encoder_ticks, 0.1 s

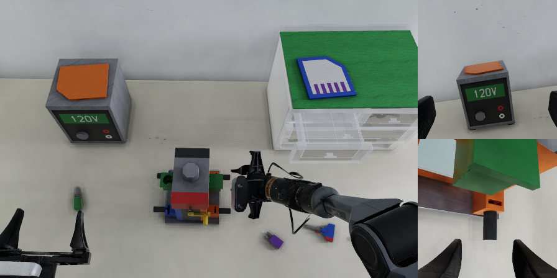R joints 23 109 -45 -58 -25 -14, 354 -64 56, 45 57 -69, 84 -1 54, 43. L joints 0 2 -1 7 1 1, 187 297 262, 100 1 6, 1 -99 -12, 99. Camera 4 4 865, 51 0 -86, 1 -100 0
2304,3293,1536,1385,1765,1890,43,2043,2065,2040,2123,2058,2060,99

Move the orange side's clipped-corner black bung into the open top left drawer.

2312,3305,1527,1407,1767,1878,42,2043,2065,2040,2123,2058,2060,99
